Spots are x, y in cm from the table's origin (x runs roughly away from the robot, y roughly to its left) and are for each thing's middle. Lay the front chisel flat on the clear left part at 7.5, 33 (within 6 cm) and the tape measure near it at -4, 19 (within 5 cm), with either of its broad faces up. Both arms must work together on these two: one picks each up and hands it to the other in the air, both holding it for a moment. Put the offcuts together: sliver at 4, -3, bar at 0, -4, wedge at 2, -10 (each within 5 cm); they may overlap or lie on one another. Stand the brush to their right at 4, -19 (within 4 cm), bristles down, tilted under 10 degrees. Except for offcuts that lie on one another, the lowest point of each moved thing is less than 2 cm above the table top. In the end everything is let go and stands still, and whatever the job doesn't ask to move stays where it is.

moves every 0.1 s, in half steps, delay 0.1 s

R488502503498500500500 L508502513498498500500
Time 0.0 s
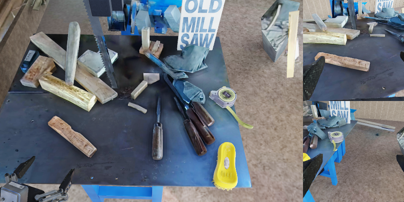C554 R602646309477524595597499523101e611660153 L439650311528527592596500471100e425660155

R475506505496502500500 L515506524494498501500
R453508508492502499500e532482506 L531506542492498503500e439492551
R438510511490504499500e545478513 L537508557490496503500e425492572
R439512507490500499500 L541510547490500503500
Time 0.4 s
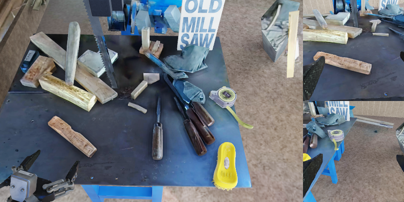C554 R597647311481528594598500520101e613659155 L442652317525532592597499474100e419660162

R435510508490500501500 L540506549490500501500
R432510514488504499500e546498550 L539510557488496501500e398446592
R418506514488502499500e585468563 L543514560487498505500e400440609
R441506505492498499500 L531512540491500505500
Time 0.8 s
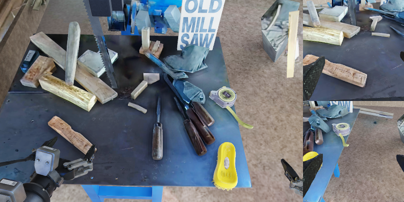C554 R585650313485536592599501516101e620658161 L450654328522540589597497477100e404655178

R470502500e514498518 L512504518e476482533
R494502499e500502504 L504502502e489488507
hold
hold
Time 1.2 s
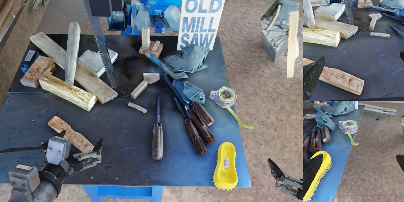C554 R580651314483538591598501517101e627656167 L453655331522542588597498477100e397650187

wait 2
R493500511498502500500 L507502513498498500500
R483502520496502500500 L513504528494498499500
R470502535494500499500e564474590 L523504547492496501500e469472591
R464506546490502499500e568470619 L527506562490494503500e464458617
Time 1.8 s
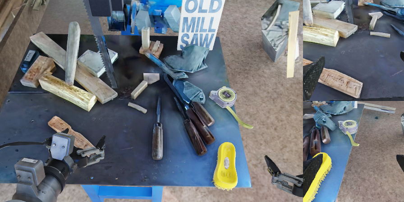C554 R578651317485540590599502516101e631655173 L454656335520545587598497479100e396650194

R467504542492502497500 L528504556490498503500
R459502541492502497500 L527502558490498503500
R450506544490502499500e521488627 L531504564490494503500e499472613
R448502548490502499500e512484634 L532504568490494503500
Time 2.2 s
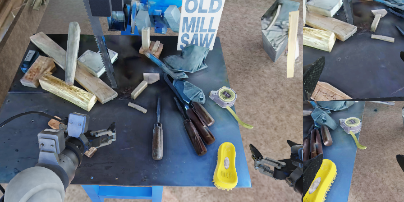C554 R569653326488548587599502512101e638653198 L461659348516554583599496484100e393644216

R466500534494502499500 L522500549494498503500
R460500527494500499500 L524500549492498501500e511474576
R448510528490502499500e472508597 L527506558488494503500e517466591
R438508533490504499500e463504610 L530502570490494503500
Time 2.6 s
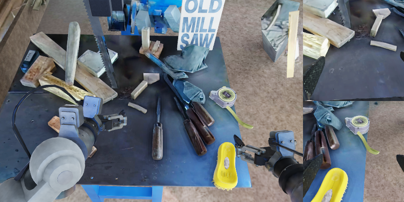C554 R561655332491554584600502510101e636654218 L466660358512561578599496488100e396640234

R457504523494502497500 L522500549494496501500
R454506517492500499500 L520504549492496503500e523472563
R446514516488504499500e456502579 L527508558488496503500e531460578
R433512518490504499500e451492589 L530502570490494503500
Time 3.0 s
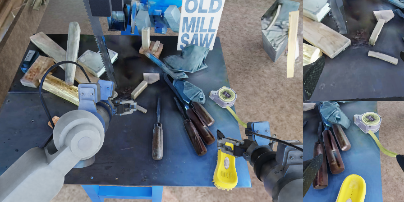C554 R552657335493559581600502507101e629656232 L470662367510566575599496490100e401636247

R456506515 L518500551494494503500
R453510508492502499491 L523504545492496501495e531466556
R445514503488504499491e497418592 L532510554488494503495e544458566
R429512504488502501493e521342623 L537506563488494503500
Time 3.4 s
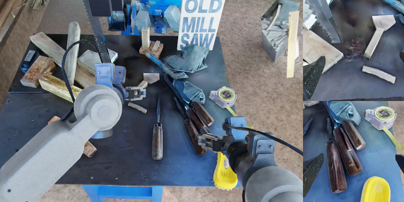C554 R540660337495564576600503505096e621653246 L476664377506571570600497494098e409631260

R470500513497502494500 L525504543492496501500
R465502504497502494487 L521508541492494503489
R447514490490504497487e472374581 L537514547490494503489e556456555
R440508493491504495491e452368583 L552512553488494503492e571450561
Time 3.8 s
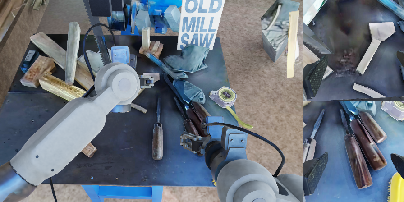C554 R527663335497571571600503502082e620627266 L485667387503577563600497498087e421625273

R466502502497502496500 L523504539492494503500
R462504499497502496485 L522506537494496503491
R445514489490506499485e434426548 L527512540492494503491e560460537
R437510490490504497490e426426547 L542512539490496501494e570452539
